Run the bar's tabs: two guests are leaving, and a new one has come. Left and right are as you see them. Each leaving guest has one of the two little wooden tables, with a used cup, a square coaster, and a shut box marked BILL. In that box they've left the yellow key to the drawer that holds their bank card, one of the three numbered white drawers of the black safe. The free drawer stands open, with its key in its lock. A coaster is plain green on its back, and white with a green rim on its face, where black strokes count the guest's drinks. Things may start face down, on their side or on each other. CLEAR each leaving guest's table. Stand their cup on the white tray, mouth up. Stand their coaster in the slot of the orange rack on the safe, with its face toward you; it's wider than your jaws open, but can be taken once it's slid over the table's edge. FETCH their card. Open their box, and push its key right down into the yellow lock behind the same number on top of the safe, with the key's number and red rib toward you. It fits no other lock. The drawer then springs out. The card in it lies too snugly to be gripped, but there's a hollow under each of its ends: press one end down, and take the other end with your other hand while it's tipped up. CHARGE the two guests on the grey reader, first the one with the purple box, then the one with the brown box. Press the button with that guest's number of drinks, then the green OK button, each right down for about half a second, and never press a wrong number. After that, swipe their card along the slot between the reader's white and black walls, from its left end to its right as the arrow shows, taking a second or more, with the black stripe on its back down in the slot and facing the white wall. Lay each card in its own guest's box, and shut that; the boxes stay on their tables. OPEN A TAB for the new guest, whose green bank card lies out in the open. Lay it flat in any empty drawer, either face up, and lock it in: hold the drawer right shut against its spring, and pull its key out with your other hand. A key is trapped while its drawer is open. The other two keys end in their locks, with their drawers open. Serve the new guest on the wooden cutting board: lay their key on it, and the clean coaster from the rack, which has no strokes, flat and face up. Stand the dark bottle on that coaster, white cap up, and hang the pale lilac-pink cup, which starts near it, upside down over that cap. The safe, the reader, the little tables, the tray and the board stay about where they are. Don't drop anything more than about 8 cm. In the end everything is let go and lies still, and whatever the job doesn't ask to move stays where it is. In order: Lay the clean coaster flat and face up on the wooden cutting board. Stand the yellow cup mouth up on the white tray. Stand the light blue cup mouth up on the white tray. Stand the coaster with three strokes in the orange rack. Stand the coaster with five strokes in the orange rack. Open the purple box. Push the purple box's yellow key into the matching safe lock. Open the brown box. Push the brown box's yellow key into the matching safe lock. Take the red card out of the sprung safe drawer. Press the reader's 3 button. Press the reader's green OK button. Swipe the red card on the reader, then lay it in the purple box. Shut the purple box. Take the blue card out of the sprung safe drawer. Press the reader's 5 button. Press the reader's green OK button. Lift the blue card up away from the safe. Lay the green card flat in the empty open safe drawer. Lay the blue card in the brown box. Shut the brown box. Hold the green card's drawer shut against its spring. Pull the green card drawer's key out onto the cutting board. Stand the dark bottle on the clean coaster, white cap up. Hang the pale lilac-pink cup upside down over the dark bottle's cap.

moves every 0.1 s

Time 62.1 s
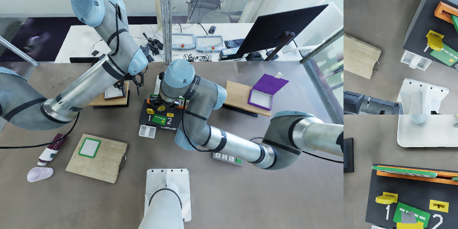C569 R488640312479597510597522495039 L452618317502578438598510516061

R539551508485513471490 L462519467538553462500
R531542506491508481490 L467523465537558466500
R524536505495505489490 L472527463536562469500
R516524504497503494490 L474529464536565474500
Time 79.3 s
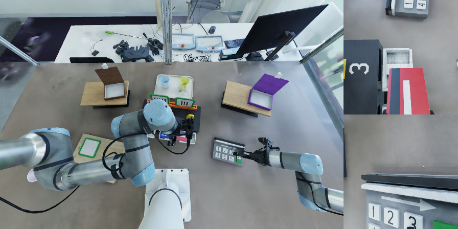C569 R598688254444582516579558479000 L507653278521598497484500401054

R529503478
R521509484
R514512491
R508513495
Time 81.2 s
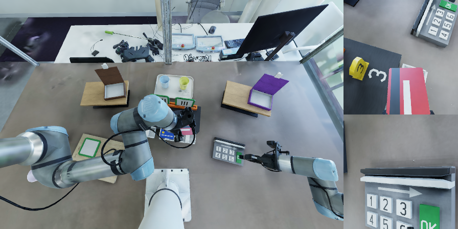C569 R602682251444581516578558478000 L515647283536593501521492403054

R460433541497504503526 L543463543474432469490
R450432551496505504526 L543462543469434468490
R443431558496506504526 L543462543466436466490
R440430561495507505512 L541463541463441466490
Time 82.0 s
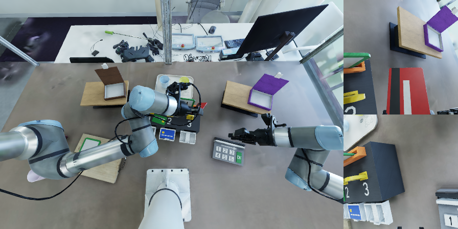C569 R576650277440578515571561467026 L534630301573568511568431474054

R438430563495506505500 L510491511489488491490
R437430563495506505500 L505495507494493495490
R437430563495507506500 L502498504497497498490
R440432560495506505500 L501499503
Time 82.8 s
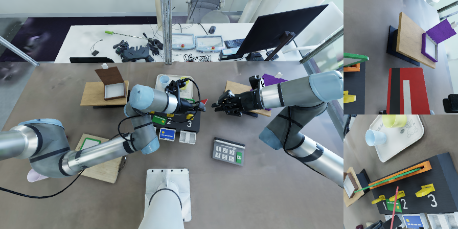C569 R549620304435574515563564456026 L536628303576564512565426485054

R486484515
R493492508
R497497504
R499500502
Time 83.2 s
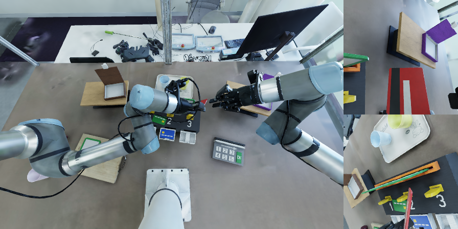C569 R546617306434574516562564454026 L536628303576564512566426485054

R500501501
hold
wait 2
R495511505
R489521510499500500500
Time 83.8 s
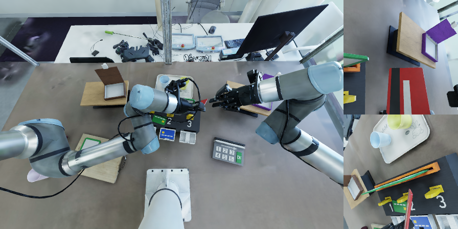C569 R546617307435574516562564454026 L536628303576564512566426485054

R483528512
R479531512
R479528510
R480525507
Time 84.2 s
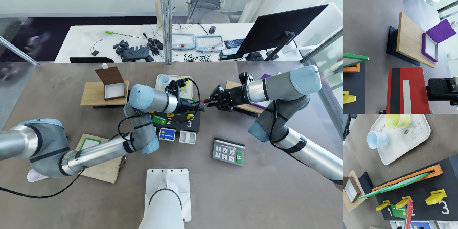C569 R542624310435574515562564453026 L536628303576564512565426485054

R485517504
R489511502
R493505501
R496502500
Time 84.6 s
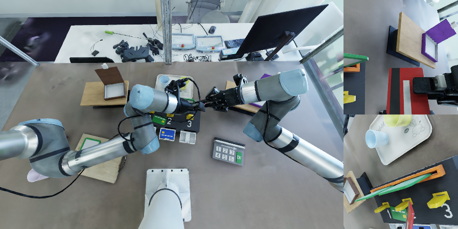C569 R539628311435574515562564453026 L536628303576564512565426485054

R497501500500499501474
R498500500500499501474
R499500499500499501474
hold
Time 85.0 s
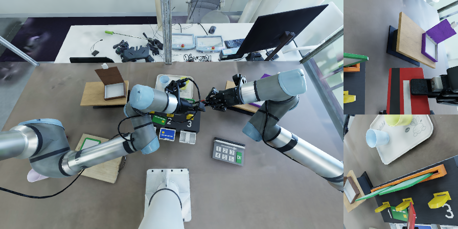C569 R539628311434574515561564454008 L536628303576564512565426485054

R500500499500500500488
hold
hold
L500500501500500500524
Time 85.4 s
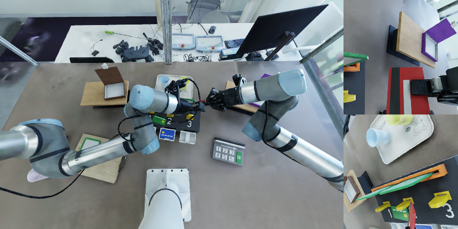C569 R539628311434574515561564454004 L536628303576564512565426485054

L500500501501500500524
L500500501501500500524
L500500501501500500524
R503498499 L487489499500500500521
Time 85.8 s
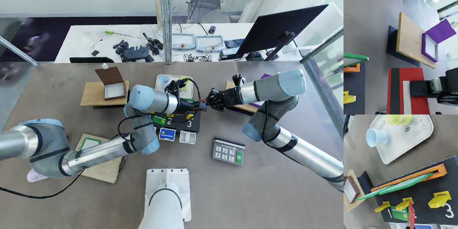C569 R539628311434574515561564454004 L536628303576564513565426484075

R504495499 L475479496500500500506
R510504493506492494497 L460471492501501503500
R516512487512483488497 L449467490503503506500
R524527477520469480497 L436474484508510517500
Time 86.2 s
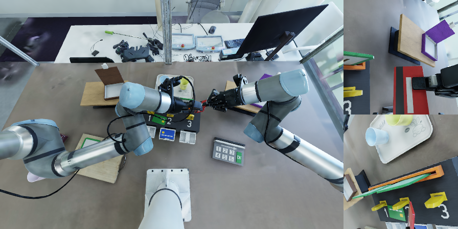C569 R541629310436576514566563460003 L528623302574566512567428483078

R529540468526458473497 L426482479513517527500
R533549462528448469497 L416492477515523534500
R536555459529441466497 L409500477517528537500
R537557457526436466497 L402507483516530535485
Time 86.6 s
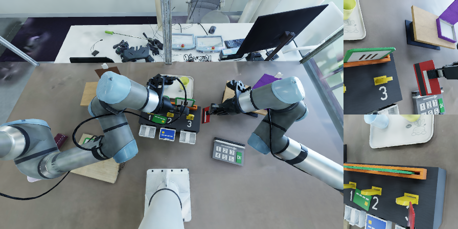C569 R547638303449585511586551497003 L512620297560579511577446466078

R538558456524433466497 L398513488514532531485
R539559456520431467497 L395517494513532528485
R539559456516429467497 L393519498511532525490
R538558456511428468497 L392520501510533523500
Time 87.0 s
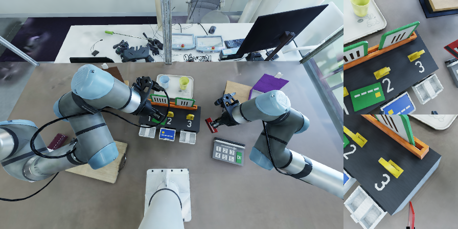C569 R556654291473596506579518558003 L485624295539592508574474438063

R537558457507428469497 L392521502508533522500
R524557465504438474497 L392521503507533521500
R512557473501448479497 L392521503506533521500
R494556485500464486497 L397520503504532519500
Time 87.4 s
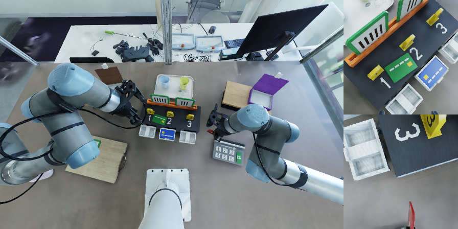C569 R563668282494600501540501591003 L459630296523597506557491418063

R481556495499478491497 L402519502503531518500
R482549500499488495497 L421515502502525515500
R487542501500494497497 L438512501501520512500
R492529501500497499497 L459507501500513508500
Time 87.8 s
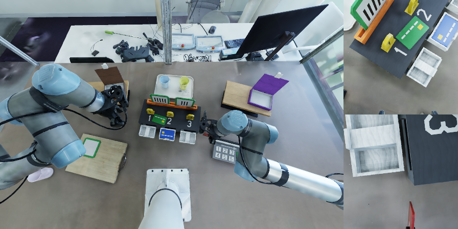C569 R559680281500600500527500596003 L439634296511599504538499408063

R496518501 L475504501500508504500
R498510501 L487502501500504502500
R499505501 L493500500
R500502501 L497500500
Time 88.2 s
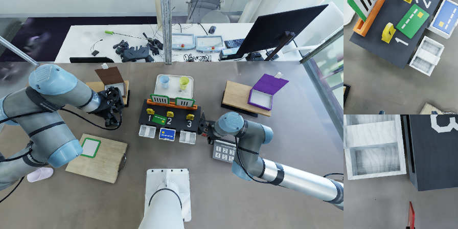C569 R558683281500600500526500596003 L435635296509600503533500406063

hold
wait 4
R503500500500497500497
R506500499500494500497
R513501497500494500497
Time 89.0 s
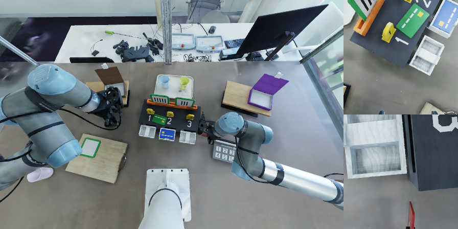C569 R559683281500600500524500597003 L434635296509600503533500406063

R520501495500495500497
R524501494500496500497
R528501493
R530500492
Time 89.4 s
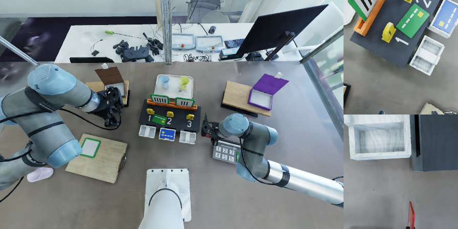C569 R564684280500600500520500598003 L434635296509600503533500406063

R531500492
R532500492
R533500491
R533499491
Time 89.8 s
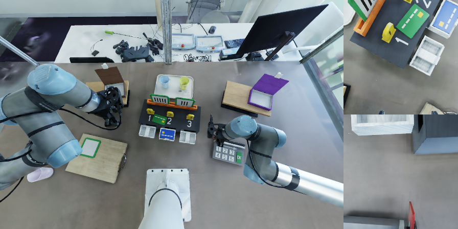C569 R572684278500600500520500598003 L434635296509600503533500406063

R533499491
R533499491
R533499491
R533499491
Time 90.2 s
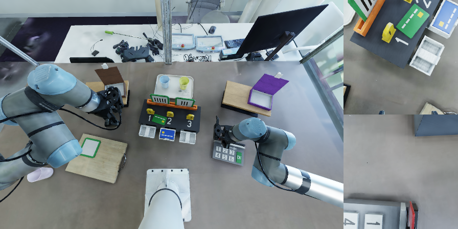C569 R580684276500600500520500598003 L434635296509600503533500406063

R533499491
R534499491
R534499491
R534499491
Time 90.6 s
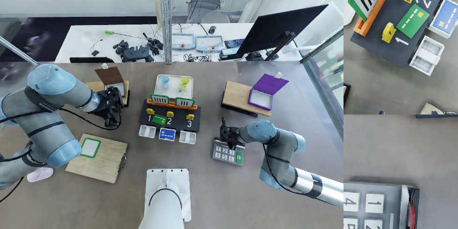C569 R588684273500600500520500598003 L434635296509600503533500406063

R534498491
R533498491
R533498491
R533499491
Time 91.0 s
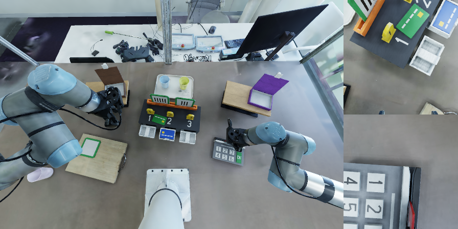C569 R595684272500600500520500598003 L434635296509600503533500406063

R533499491
R534499491
R534499491
R534499491
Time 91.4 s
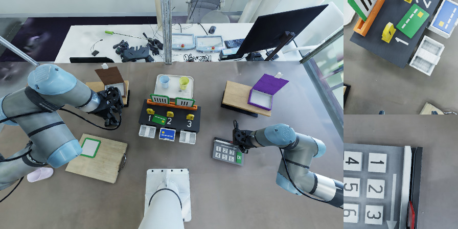C569 R603684269500600500520500598003 L434635296509600503533500406063

R534500491
R534500491
R534500491
R535500490
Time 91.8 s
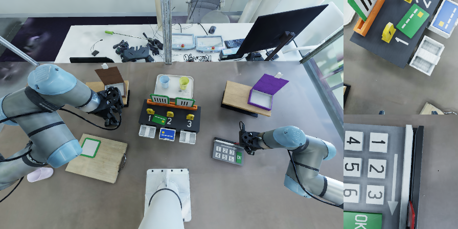C569 R610684267500600500520500598003 L434635296509600503533500406063

R535500490
R535499490
R535499491
R532493491
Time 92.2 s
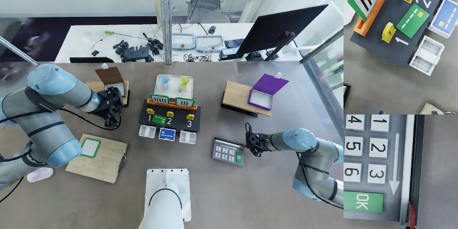C569 R619684265500600500520500598003 L434635296509600503533500406063

R529486492
R522472494
R516460495
R509458497
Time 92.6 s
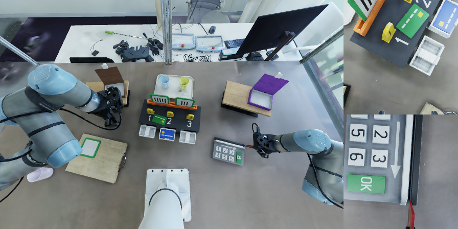C569 R625679263500600501520500598003 L434635296509600503533500406063

R506460498
R503470499
R502480499
R501489499
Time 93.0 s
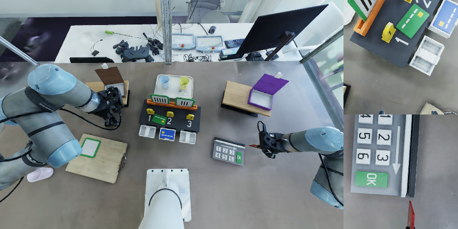C569 R626671263500600501520500598003 L434635296509600503533500406063

R501494499
R501497499
hold
hold
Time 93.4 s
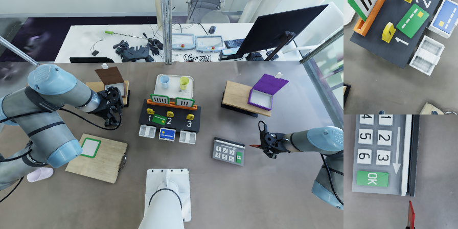C569 R626670263500600500520500598003 L434635296509600503533500406063

hold
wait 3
R515479499
R530458498
R538446508504501498497
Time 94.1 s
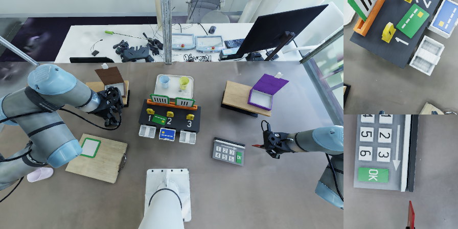C569 R629666263500600500520500598003 L434635296509600503533500406063

R542441519508502497497
R533452544515504494497
R525465566522506492497
R516477586528507490497
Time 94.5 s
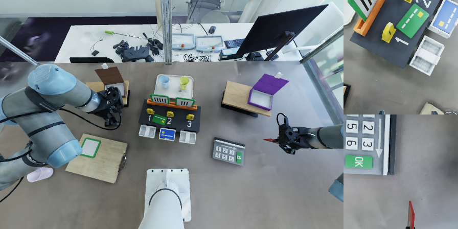C569 R638654271505599511522488597003 L434635296509600503533500406063

R510484599532508489497
R506489607534508488497
R505491610535508488497
R504492612536508489497
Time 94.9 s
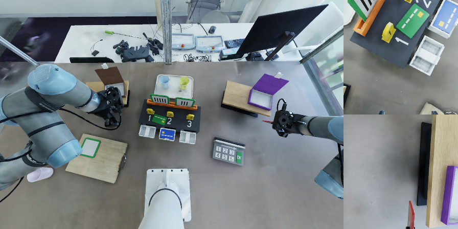C569 R640651296516592537526460588003 L434635296509600503533500406063

R502492612537508489497
R503494610536507490497
R503495608535507491497
R510506594529505493497
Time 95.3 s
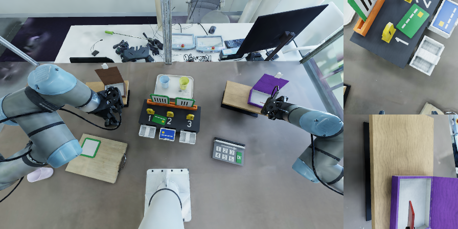C569 R642650322526575560526434571003 L434635296509600503533500406063

R517517581522504495497
R526530564514502497497
R533539552509501499497
R528539536505500499497
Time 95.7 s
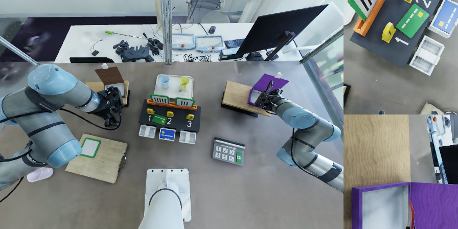C569 R646655338530565569526424560003 L434635296509600503533500406063

R521536524
R513530514
R506525508
R502518504
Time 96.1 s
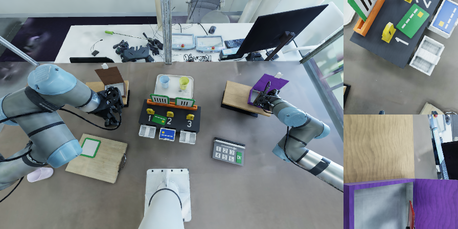C569 R652664343530564571525423559003 L434635296509600503533500406063

R500512502
R499507501
R499504501
R498502501
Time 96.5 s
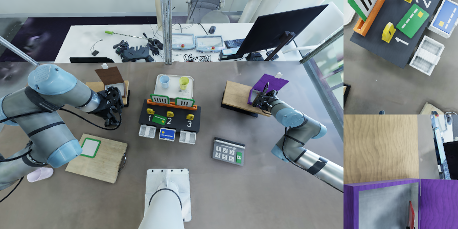C569 R652666344530564571525423559003 L434635296509600503533500406063

hold
hold
hold
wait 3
R500498498500501500521
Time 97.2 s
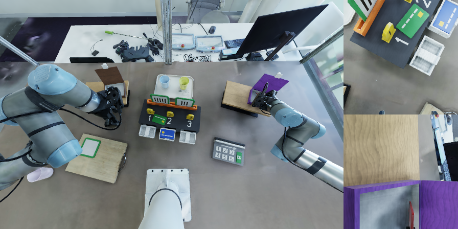C569 R651666344530564571525423559003 L434635296509600503533500406063

R500498497500501500521
R499498494500501500521
R498500492500500500521
R497500488500500500509
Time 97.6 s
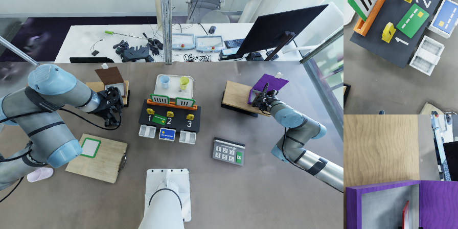C569 R651666343530564571525423558024 L434635296509600503533500406063

R495501485
R494491483
R494480481
R499457486495500502500
